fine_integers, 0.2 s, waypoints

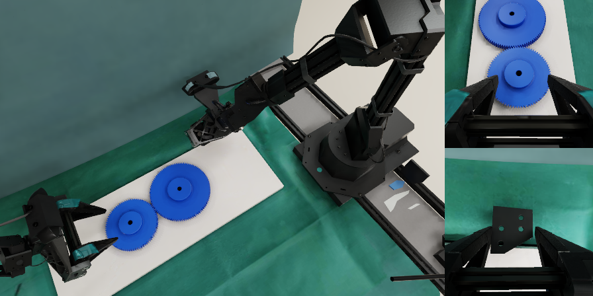R 259 -213 41, 52 3 -85, 6 -100 0, 48. L 122 102 111, 0 -79 -61, -100 0 0, 56. Camera -116 -33 699, 40 -24 -88, -52 -86 0
25886,-21276,4106,-30075,-913,-8509,4845,12212,10227,11108,16740,-16691,8258,5640

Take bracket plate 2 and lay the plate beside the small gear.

25974,-20161,4606,-30081,-945,-8392,3812,12551,8854,12108,15449,-17321,8101,5640
